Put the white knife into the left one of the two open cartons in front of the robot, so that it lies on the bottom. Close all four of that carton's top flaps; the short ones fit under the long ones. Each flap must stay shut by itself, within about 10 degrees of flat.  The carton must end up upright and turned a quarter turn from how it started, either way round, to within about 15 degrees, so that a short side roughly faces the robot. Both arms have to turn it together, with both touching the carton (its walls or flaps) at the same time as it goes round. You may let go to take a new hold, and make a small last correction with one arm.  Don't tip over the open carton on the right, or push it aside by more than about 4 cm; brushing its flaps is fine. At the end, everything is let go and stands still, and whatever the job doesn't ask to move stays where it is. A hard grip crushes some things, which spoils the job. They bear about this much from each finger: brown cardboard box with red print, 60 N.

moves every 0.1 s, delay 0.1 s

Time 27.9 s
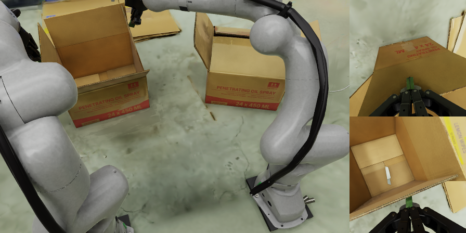C554 R456693505462592513494484599000e572636418 L379693454520595522475483595002e424609337

R474510491 L530502510
R476513493 L529508509
R478516493 L527514509
R478518494 L526517509
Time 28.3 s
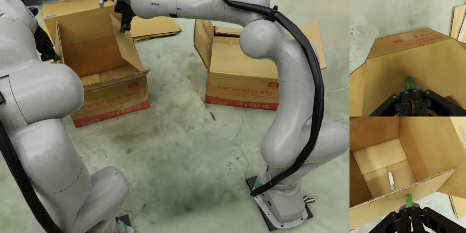C554 R446698500463592512494485599000e565640418 L391696458520595522475483595002e427609337

R480522495 L523521508
R484523496 L520525507
R486524497 L518526506
R489525498 L514528506
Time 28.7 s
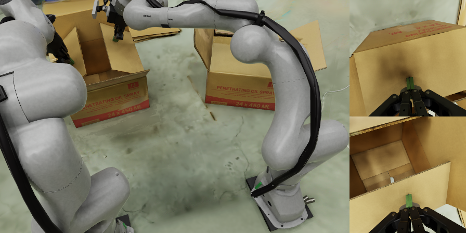C554 R438707498463592512494485599000e560645419 L401705462520595522475483595002e428609339

R491525499 L509531503
R494521500 L506529502
R496515500 L505519502
R498510500 L503510501
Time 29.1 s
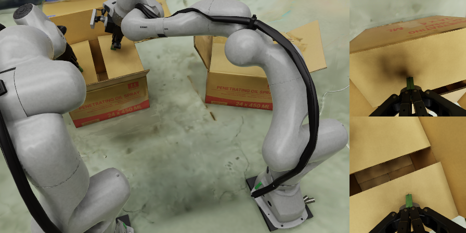C554 R435716497463592512494485599000e557649420 L405717463520595522474483595002e427611343

R500500500 L500500500
R500500500 L500500500
hold
hold
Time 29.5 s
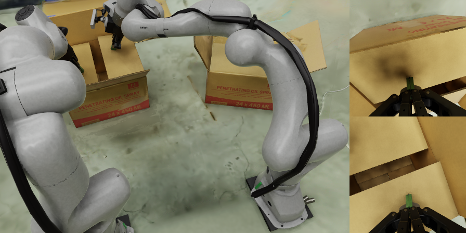C554 R435717497463592513494484599000e557649420 L405718463520595523474483595002e426611343

hold
hold
hold
hold
hold
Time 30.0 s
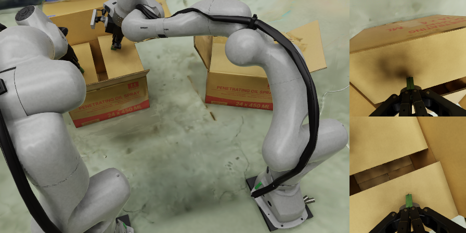C554 R435717497463592513495484599000e557648420 L406718463520595522474483595002e426611343

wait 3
R499502499 L500501500
R499504499 L500502500
R498505498 L500502500
R497506497 L500502501
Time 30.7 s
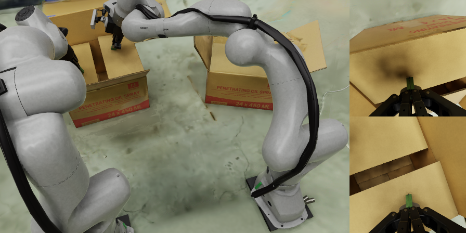C554 R435717497463592513495484599000e557648420 L406718463520595522474483595002e427611343

R495507495
R494508494
R492508493
R491509492
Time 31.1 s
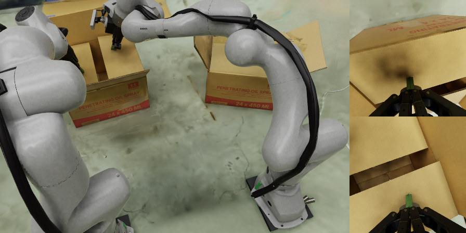C554 R435717497463592514495483598000e557648420 L406718463520595522474483595002e427611343

R490509491
R489509490
R489509490
R490509490
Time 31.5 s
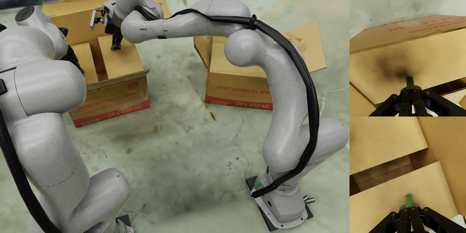C554 R435717497464592514495483598000e557648419 L406718463520595522474483595002e427611343

R490508490
R490508490
R490508490
R490508490
R490508490
R490508491
R490508491 L488489492
R490508491497499501500 L477476482
R490508491 L469478473
R494504496 L474491472
R497502500 L477504475
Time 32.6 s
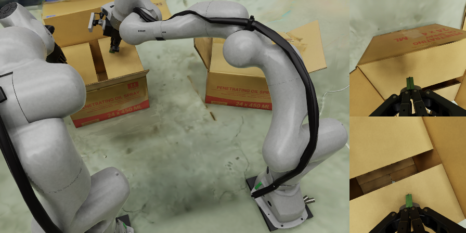C554 R433719495464592512495485599000e556649419 L396712456520595523474483595002e428609338

R498501501 L485502485
R498501501 L485497483
R498501501 L483501480
R498501501 L473503473
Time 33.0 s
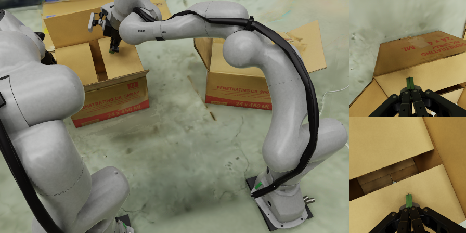C554 R433719494463592512495485599000e555649419 L388713449520595523474483595002e428608335

R498501501 L481514480
R498501501 L492524488
L498520496
L499517500
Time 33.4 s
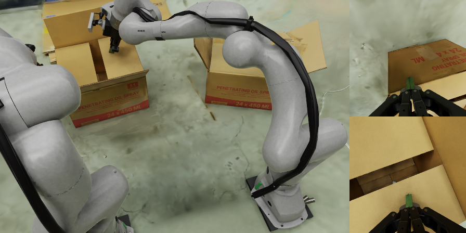C554 R433719495463592512495485599000e555649419 L382720442520595522474483595002e426608335

L502514501
L503518501
L507510503
L511499504
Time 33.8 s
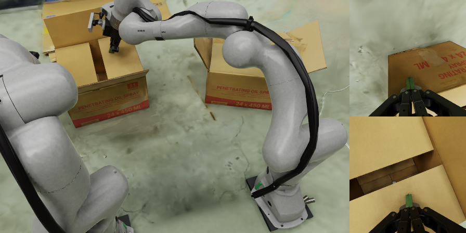C554 R433719495463592512495485599000e555649419 L382727442520595522474483595002e424609337

L511497503
L508499501
L509499502
L511499502
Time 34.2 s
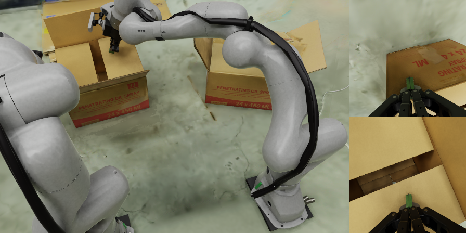C554 R433719495463592512495485599000e555650420 L385727443520595523474483595002e425609337

L514499503
L514499503
R499501499 L513500503
R498501499 L511500502
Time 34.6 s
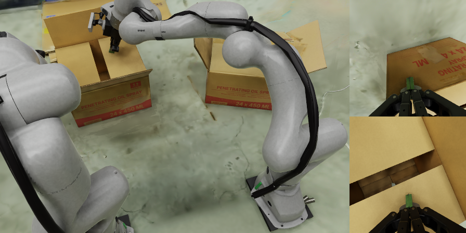C554 R433719495463592512495485599000e555650420 L387727443519595523474483595002e426609337

R498501499 L509500502
R498501499 L509500502
R498501499 L509499502
R498501499 L508499502
R498501499 L508499502
R498501499 L508500502
R498501499 L508500502
R499502499 L496493498
R500503500 L483487493
R501484501501499501500 L486466491
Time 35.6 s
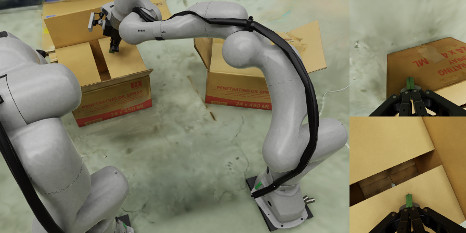C554 R433719495463592512495485599000e555649419 L386726443520595523474483595002e427608336

R502465502502499501500 L497452490
R508451508507497501517 L516446492499500502514
R513453511510495501517 L519452490499499503506
R515462516513495502530 L526460488499497505518
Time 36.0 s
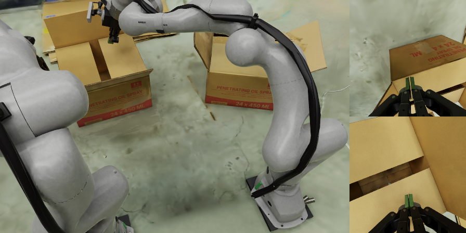C554 R434705498461591517492478597008e557644417 L386707440519595523474482595009e433606328

R516465517514494503521 L532462486499496507511
R516462515514494502529 L537465485499496510531
R516461515514494502520 L537467484499496510523
R514465517514494502527 L536470484499495510533
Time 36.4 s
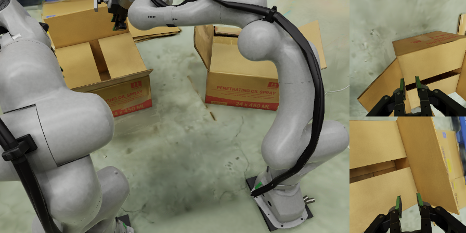C554 R440689505457584532484458589041e564635414 L400691435507597524472479594031e447605314

R512469518514493503518 L536469484499495510525
R506482520512494503521 L530480480499496509526
R502492519510496502514 L521492478499496508518
R497500515508497501506 L513500480499497506509
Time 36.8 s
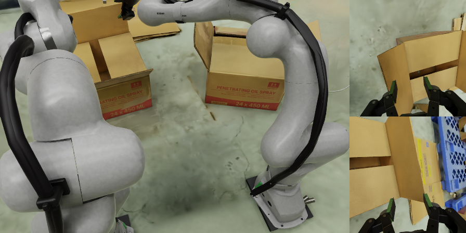C554 R444679514451576543479442578067e569632413 L413681429493597524470475592065e459607301

R497498510505498501500 L508499489500498504500
R498499509504498501500 L505501490500498503500
R497501509503498500500 L502506488499498503500
R496503509503499501500 L503506488499499503500
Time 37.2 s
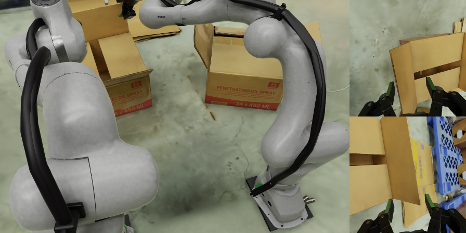C554 R443680518448572547477436573070e568634415 L417681424488596523468474591070e465610295

R496502508503499501500 L503504490500499503500
R497500506503499500500 L501503492
R498501505502499500500 L501504492
R498500505502499500500 L502503492499499502500
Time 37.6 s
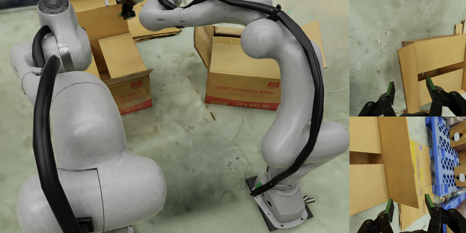C554 R442681521447570548476433570070e567637417 L418683420485596523469473591070e468612291

R498500506502499501500 L502503493
R498500505 L502502494500499502500
R499499502 L500501496
R500498500 L499500498
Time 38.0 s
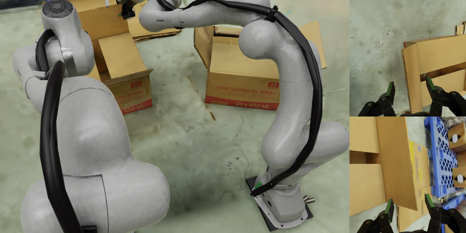C554 R441682523446568549476432569070e567638418 L419684418483596523469472591070e469613290

R500497500
R500497500
R500497500
hold
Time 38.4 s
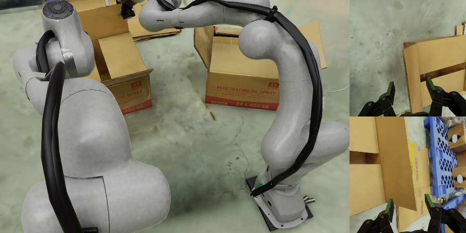C554 R441682523446568549476431569070e566638418 L419684418483596523468472591070e469613289

hold
hold
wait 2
R493509507501500500496 L499507501
R486518514 L498515503
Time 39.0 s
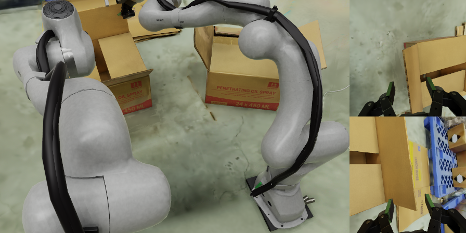C554 R441682524446568549476431568069e565640418 L418684418483596523468472591070e469613290

R480525518501501500490 L496521506500499500494
R481523517501501500493 L496520507500499500494
R495513499500501499483 L496516509500500500488
R507509483498500499488 L496515510500500500492
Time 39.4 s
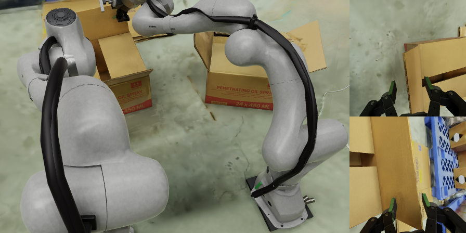C554 R435691529447568550476431568057e559648421 L417691419482596522467473591063e468612293

R516505474497500499481 L495508513500500500481
R516509473496500498489 L494501515501500501486
R512509474496500499480 L495493516501500500476
R512507473496500499489 L495494516500500500485
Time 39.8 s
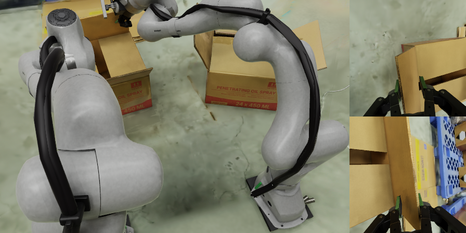C554 R439694519448571548474434571036e564640418 L415693424482596523468472590043e466610298

R514506474497500500479 L495495516499500500473
R514506475497500500488 L495494516499500500481
R508504484498500500475 L498497509500500500475
R503501494499500500483 L499499503500500500484
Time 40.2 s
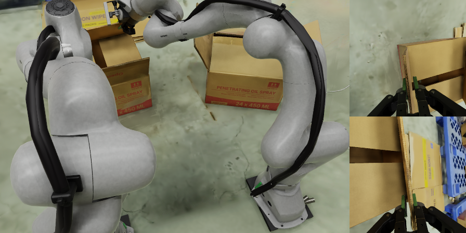C554 R444696509449574545474438574016e569632414 L413691430482596522468473591016e463608303

R499499501500500501485 L501501500500500500485
R499501501499500501493 L500500500500500500493
R499501501499500500494 L500500500500500500494
R499501500500500500495 L500500500500500500495
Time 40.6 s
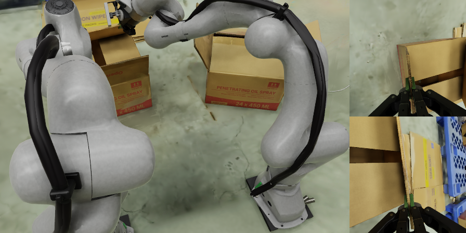C554 R444696509449574544474438574006e569631413 L413691430482596522467473591006e463608304

L500501500500500500495
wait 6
R500497500 L500496500
R500493500 L500491500
R503489499499503500495 L495488501500504500495
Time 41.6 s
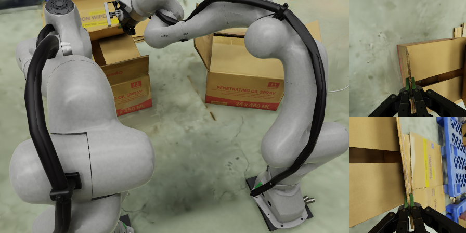C554 R444696509449574544474438574006e569631413 L413691430482596522467473591005e462608304

R505486497497506499495 L489487502500507499495
R511488492495512498495 L479493506498512499495
R515491490494516498495 L473497510497516498495
R516492488494518499495 L469497514497518498495
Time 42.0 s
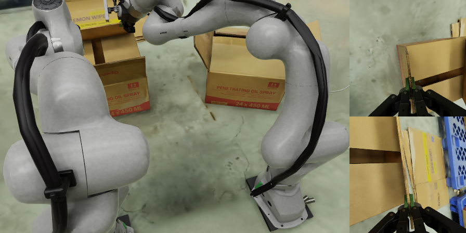C554 R447693507456577545483443580006e569628409 L407688432485596523480474595005e459607306

R515492487493518499495 L470495514498517499495
R515493487492518500495 L473495516498517500495
R516493487492518500495 L475496518497517500495
R515493486493518501495 L475496521497518499495
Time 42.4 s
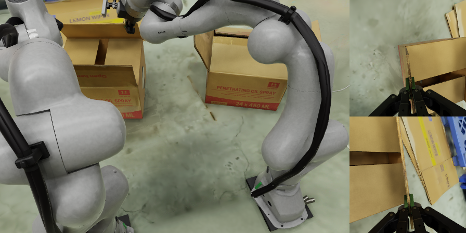C554 R453691501469583546505453588006e568622402 L396688438491597522505478597005e449605315

R515494485493518501495 L476496521497517499495
R514493483493518502495 L478495522497517500495
R514494483493518502495 L480496524497517501495
R514494482494518502495 L482496526497518501495
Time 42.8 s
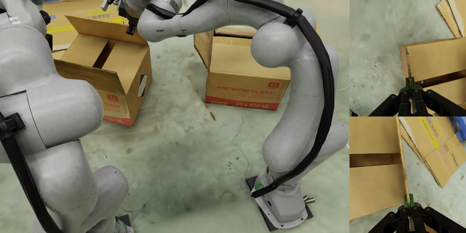C554 R459689495479587543529463588006e568619396 L386688447496598519530483594005e438605325

R513495481494517503495 L483497526497517500495
R512495480494517504495 L485496527497517501495
R512494480494518504495 L486495528498517501495
R511495478494518504495 L489496528498518501495
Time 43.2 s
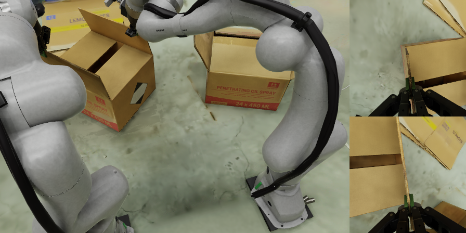C554 R464688487485591540553474581006e570615391 L380688458499599516554487583005e428609337

R510495477494518505495 L491496528497518501495
R509496477495517506495 L494496529497517502495
R509496476495517505495 L496496530498517502495
R507497474495518506495 L497496529498517502495
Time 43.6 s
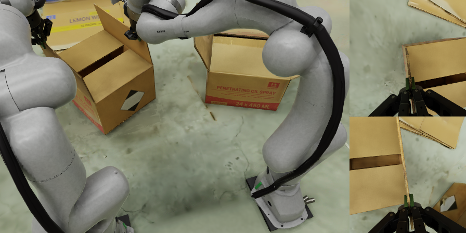C554 R467688478488593535574485566006e571612385 L378687469501599513574491566005e420615348

R506497473496518506495 L498496529498517502495
R504497485498510504495 L499496518499510501495
R503497487499508504495 L501497515499508501495
R501498487498510505495 L501496514499510501495
